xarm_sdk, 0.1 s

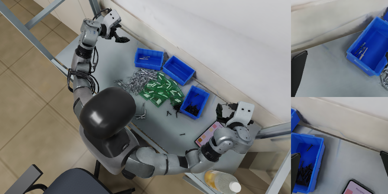R 374 -259 208, 71 37 -60, 44 -90 -4, 82. L 354 294 191, 73 -29 -62, -34 -94 4, 82. Camera 30 -128 881, 23 20 -95, 67 -74 0
right.set_servo_cartesian([374.4, -259.4, 208.4, -176.5, -52.7, 23.2])
right.set_gripper_position(850)
left.set_servo_cartesian([353.5, 293.8, 190.8, 176.5, -51.5, -17.2])
left.set_gripper_position(850)

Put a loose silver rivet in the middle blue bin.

left.set_servo_cartesian([347.6, 290.5, 184.5, 177.2, -49.9, -18.5])
left.set_gripper_position(437)
